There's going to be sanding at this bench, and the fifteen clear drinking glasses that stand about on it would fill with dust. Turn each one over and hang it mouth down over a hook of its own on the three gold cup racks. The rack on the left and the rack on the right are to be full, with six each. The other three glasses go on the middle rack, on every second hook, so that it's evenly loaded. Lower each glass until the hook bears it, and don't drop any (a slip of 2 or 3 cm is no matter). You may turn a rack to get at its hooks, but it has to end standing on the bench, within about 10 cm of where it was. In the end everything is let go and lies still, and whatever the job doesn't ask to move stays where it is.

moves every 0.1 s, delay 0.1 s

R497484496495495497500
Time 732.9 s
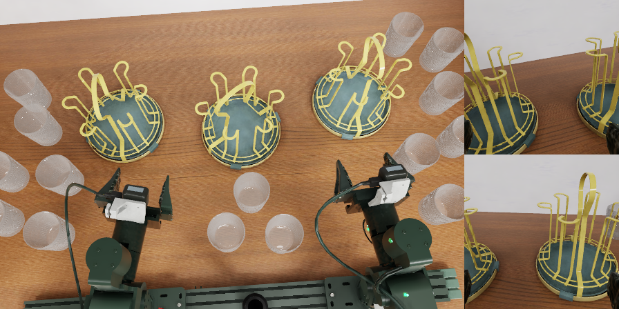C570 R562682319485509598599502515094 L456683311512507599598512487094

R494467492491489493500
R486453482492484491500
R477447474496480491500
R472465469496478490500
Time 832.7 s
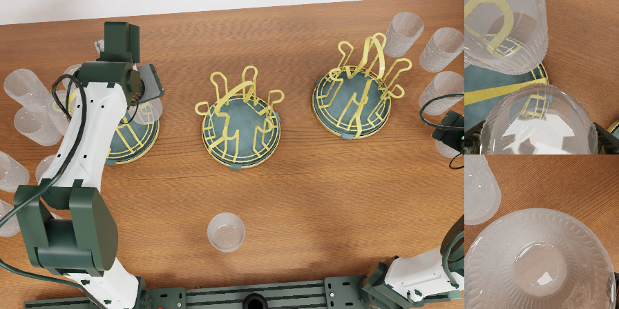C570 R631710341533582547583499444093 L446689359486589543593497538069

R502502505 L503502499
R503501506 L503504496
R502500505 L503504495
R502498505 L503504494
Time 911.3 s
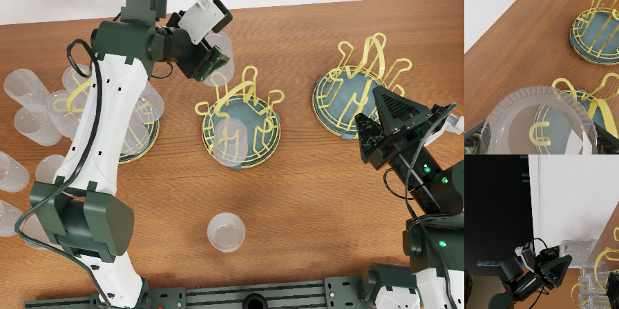C570 R554641328451500587501600500092 L492661367558568545559502420068

L500528499
L501528499499500501490
L501531499
L501534498500499502490
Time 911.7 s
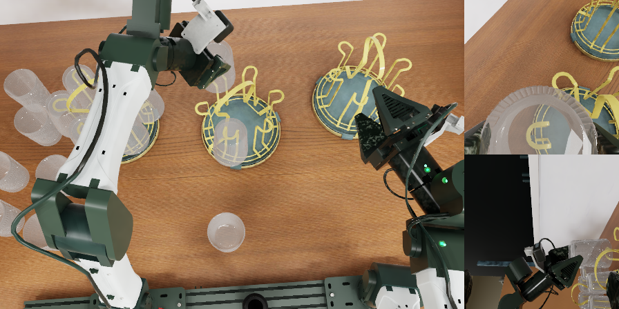C570 R554641328451500587501600500092 L493667367558568545559502419068

L500537499
L498539499500499502490
L496537501
L494534501499498502490
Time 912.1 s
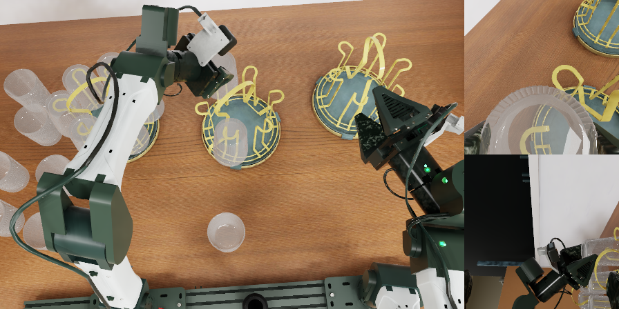C570 R554641328451500587501600500092 L494678367559567546558504419068

L494529502499498502490
L494524501498498502490
L493524501497498503490
L493524502497498502490
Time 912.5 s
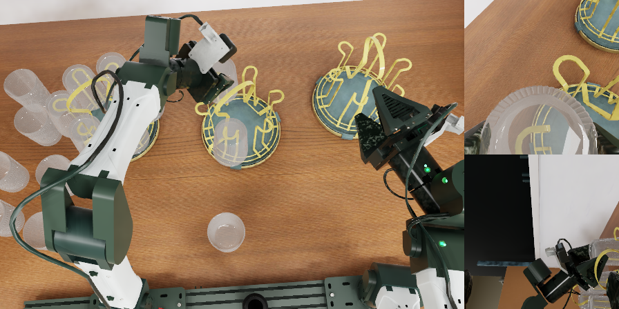C570 R554641328451500587501600500092 L494681367559566547558505419068

L493526503497498502490
L492529502497498503490
L492531502496498503490
L492532502496498503490
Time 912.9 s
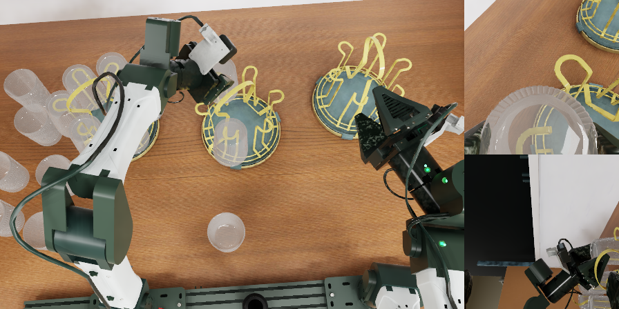C570 R554641328451500587501600500092 L494682368559565547558506419068

L492531503496498503490
L492531502495498503490
L492530502495498503490
L492530502495498503490
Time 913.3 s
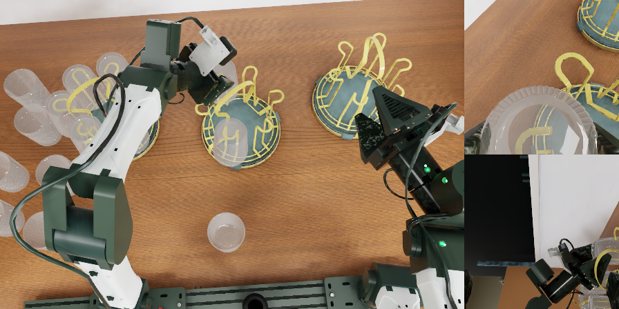C570 R554641328451500587501600500092 L494683368559565548558507419068

L493530502495498503490
L493529501495498503490
L493529501495498503490
L494526501495498502490
L495518501496499502490
L496506502
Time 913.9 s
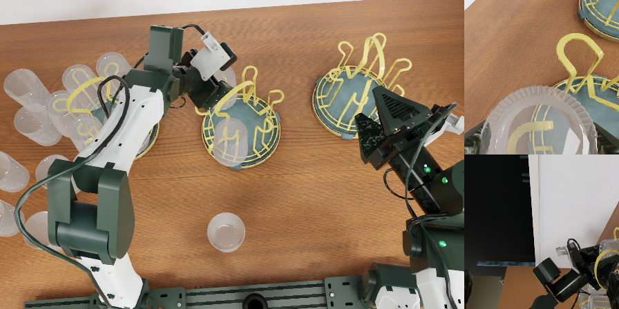C570 R554641328451500587501600500092 L494689368558568546559505419068

L496502502
L497502502
L497502501
L498502501
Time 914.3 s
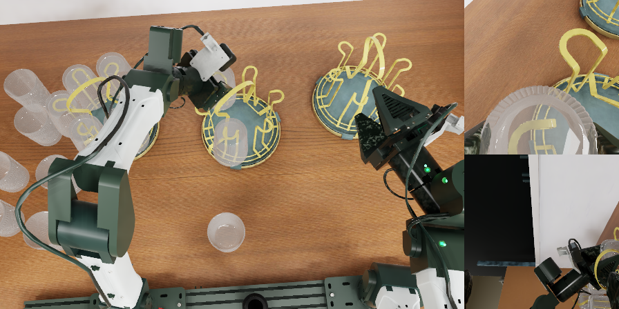C570 R554641328451500587501600500092 L493690368558568546558505419068

L499502501
L499502500
L499502500
L499502499
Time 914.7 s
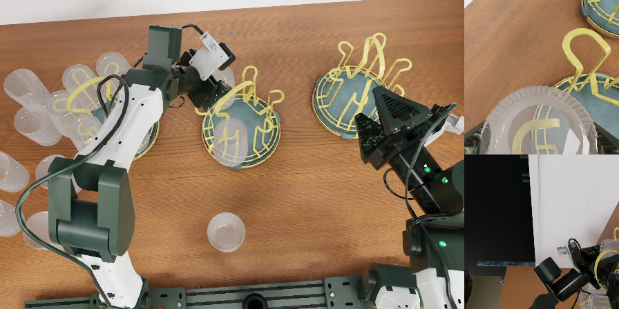C570 R554641328451500587501600500092 L493690368557568546559505419068

L500502499
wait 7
L500502500500500500514
L500502500500500500511
L500502500500500500509
L500498499
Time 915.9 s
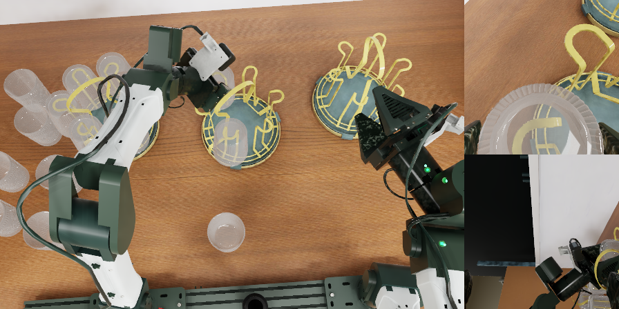C570 R554641328451500587501600500092 L492691368557569545559504419079

L501496499
L501496499
L497484495
L492472491
L487452489
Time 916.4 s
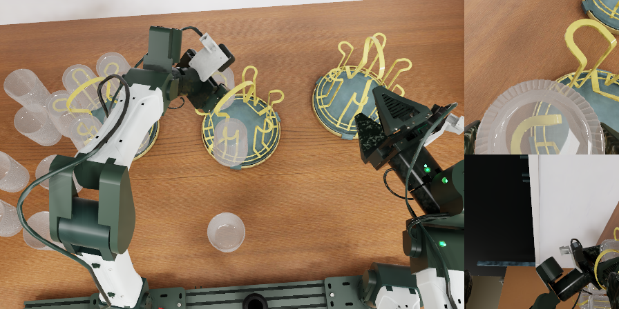C570 R554641328451500587501600500092 L492691367556570544559502419079

L484433491505500499500
L489417490508501499500
L497429494510502498500
L500431490510502498500
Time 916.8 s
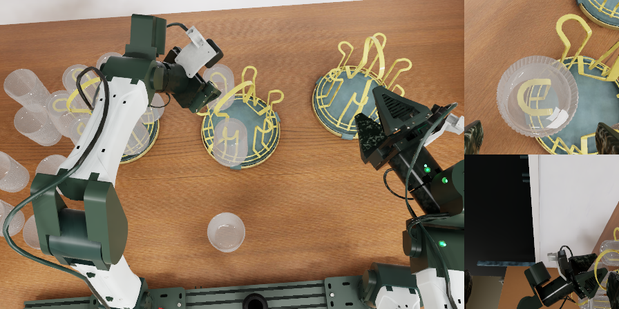C570 R554641328451500587501600500092 L486680362554574540561499421079

L501452476506502499500
L501462465506501499500
L501469459506501500500
L501483455503500500500
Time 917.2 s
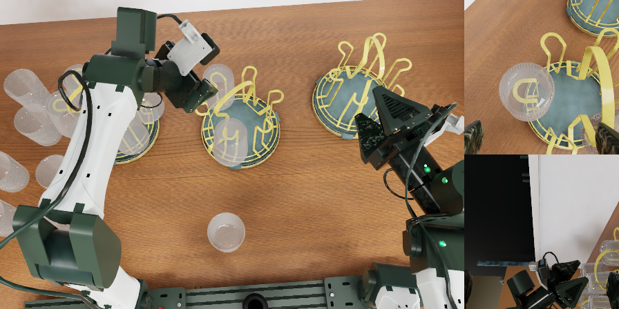C570 R554641328451500587501600500092 L485668353554572543561502420079

L501494455501500501500
L504499455500500501500
L504500456500500501500
L504500456501499501500
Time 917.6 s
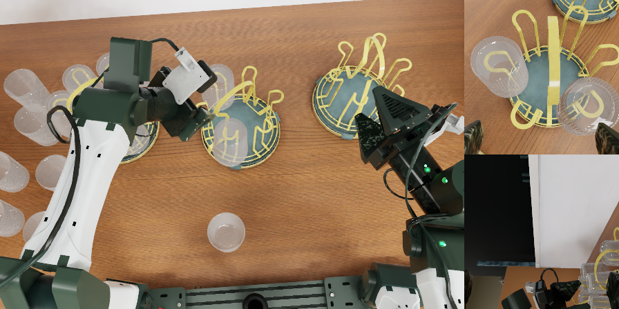C570 R554641328451500587501600500092 L484669339553574541561501420079

L503501456501499501500
L503503457501498501500
L502504458500498501500
L502506459
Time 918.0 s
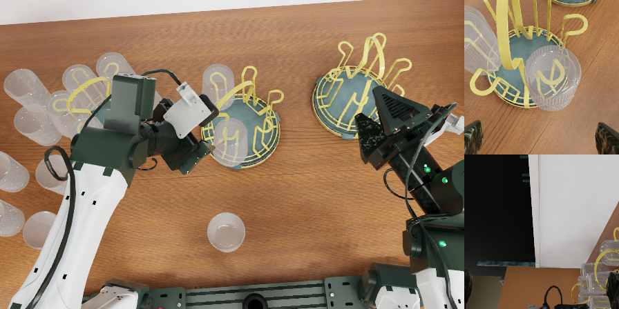C570 R554641328451500587501600500092 L484672324551576540561501421079

L502507459500498501500
L502509457499498501500
L501509458499498501500
L501511459498497501500
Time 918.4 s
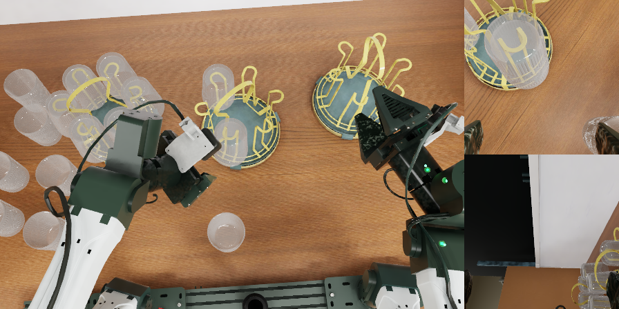C570 R554641328451500587501600500092 L485676310550577539561501421079

L501512459498497501500
L500513460498497501500
L500515461498496501500
L500517463498496501500
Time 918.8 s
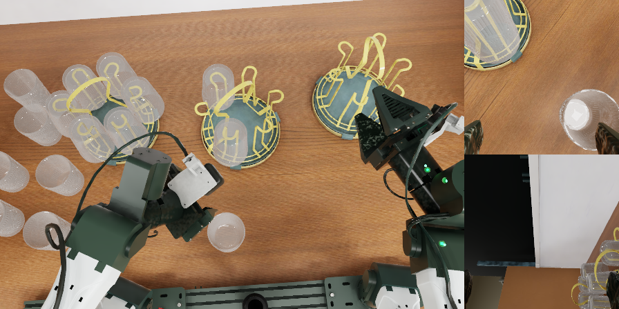C570 R554641328451500587501600500092 L486681297548579537561500421079

L500517466498496501500
L499513476498495501500
L499512483499495501500
L500512487499495501500
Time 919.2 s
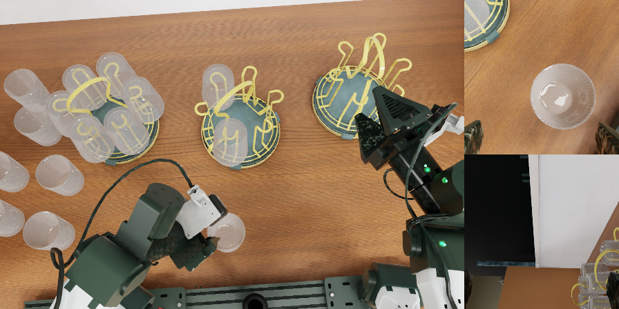C570 R554641328451500587501600500092 L486686286547581535560500420079

L501512487500495500500
L501509490501495500500
L501506493501495499500
L501504497501496499500
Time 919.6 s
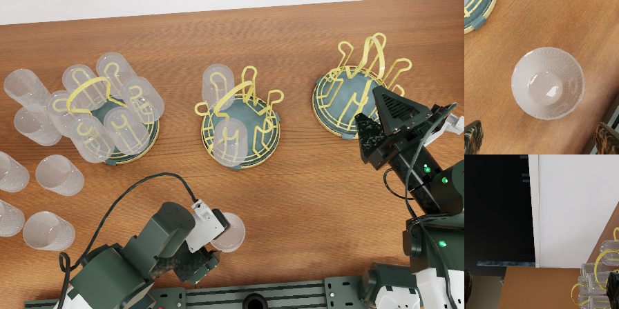C570 R554641328451500587501600500092 L487691281545582534561499421079

L501503497502496499500
L502503496502497498500
L502503496502497498500
L502502498502497498500
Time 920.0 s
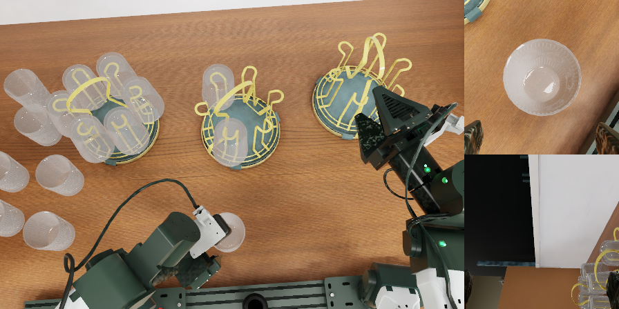C570 R554641328451500587501600500092 L487693279544583534562499422079

L502500499502498499500
L501498501
L501497502
L501497502
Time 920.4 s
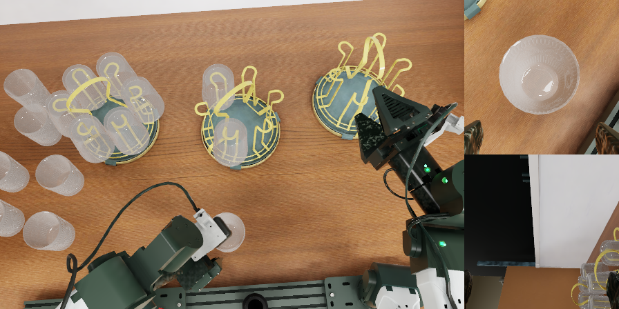C570 R554641328451500587501600500092 L487694278543583535563500423079

L501497501
L501498501
hold
hold
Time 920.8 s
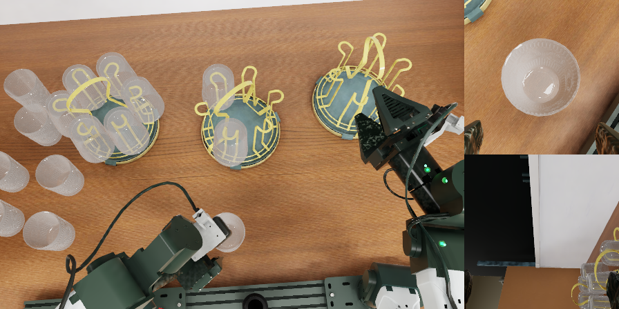C570 R554641328451500587501600500092 L487693279544582537564500423079

hold
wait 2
L508511505
L514522511500500499500
L514530512
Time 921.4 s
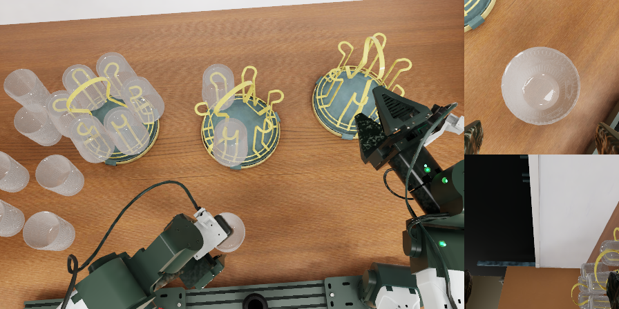C570 R554641328451500587501600500092 L490694281547579539564500423079

L507525506497500502500
L505520504
L507517505
L507517506
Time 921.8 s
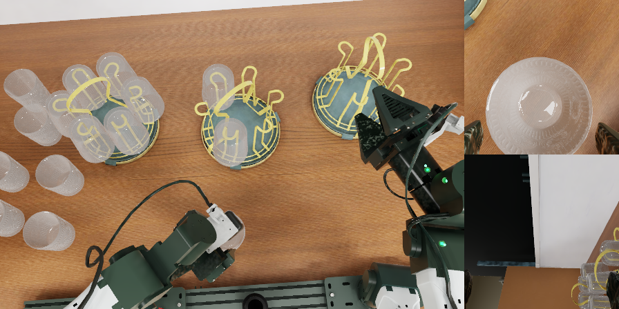C570 R554641328451500587501600500092 L494702284547580539564500423079

L504517504
L502516502498500502500
L499518499497500504500
L497521498496500505500
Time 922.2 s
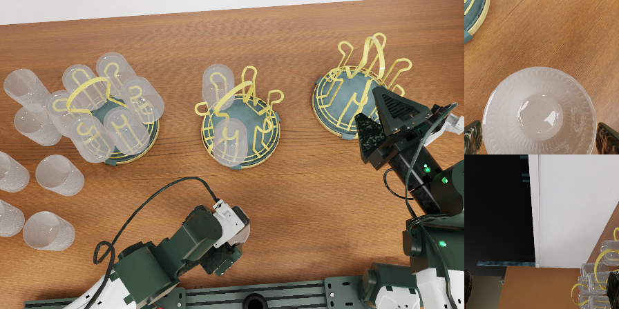C570 R554641328451500587501600500092 L498703287550576541564500423079

L496523498495500505500
L495525497495500506500
L493526495494500507500
L490526493493500508500
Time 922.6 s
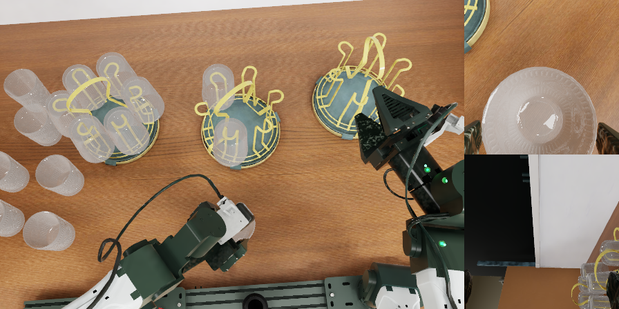C570 R554641328451500587501600500092 L500703289551575543564500423079

L488526492493500508500
L487526491493500508500
L487526491493500508500
L487526491493500509500
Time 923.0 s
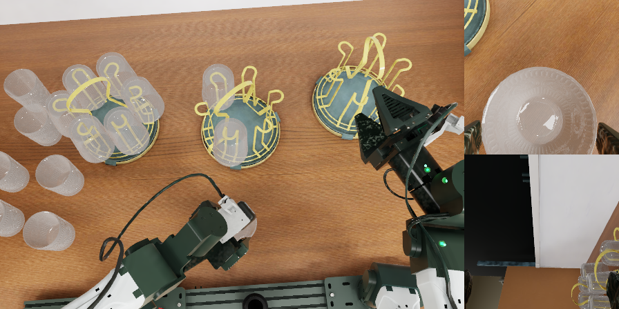C570 R554641328451500587501600500092 L501703289552574543564499423079

L487526490493501509500
L487526491493500509500
L486526491493500509500
L485512490495500506500
L484499488496500504500
L485488488498500502500
L496466496504500495500
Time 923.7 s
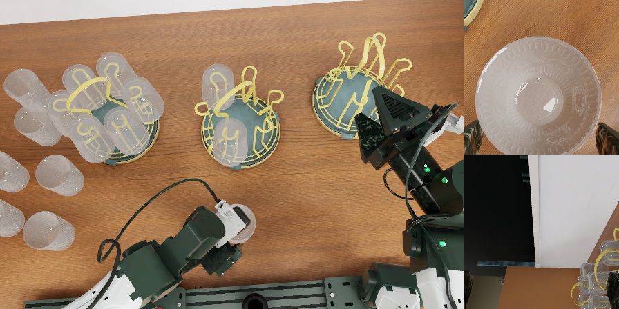C570 R554641328451500587501600500092 L496706286547579539564500423079

L493456494502500497500
L488451490499500501500
L495464496
L504479503500500499500
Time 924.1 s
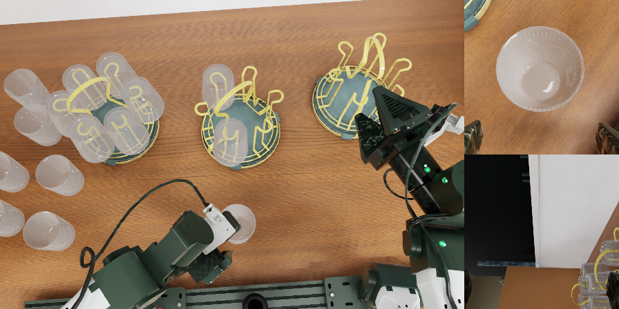C570 R554641328451500587501600500092 L492696282546580538564500423079

L505494504499500501500
L505495504
L504493504
L504490504
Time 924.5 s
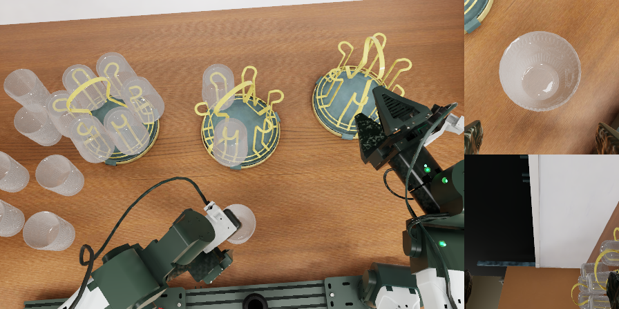C570 R554641328451500587501600500092 L492695282544582537564500423079

L504489504
L505489504
L505489504
L503491503
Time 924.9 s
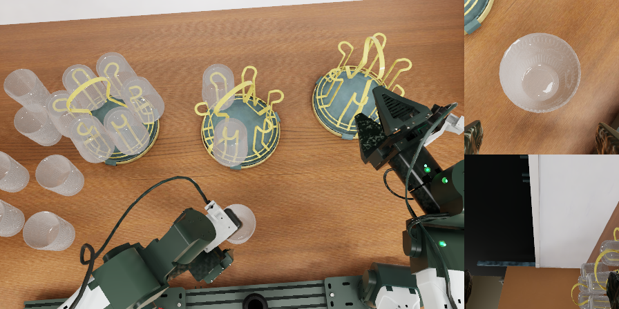C570 R554641328451500587501600500092 L493694283545581538564500423079

L502495501
L501498500
hold
hold
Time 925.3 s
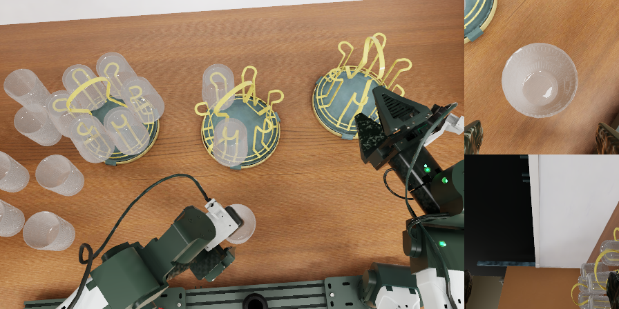C570 R554641328451500587501600500092 L493692283546580538564500423079

hold
L506512506
L512524511
L512536511
L502538503496501505500
L500533501496501505500
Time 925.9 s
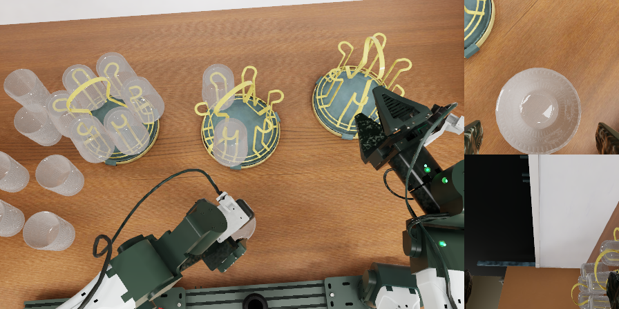C570 R554641328451500587501600500093 L499697288548579540564500423079

L502526502498501503500
L502528502498501503500
L499528500497501504500
L498525499497501504500
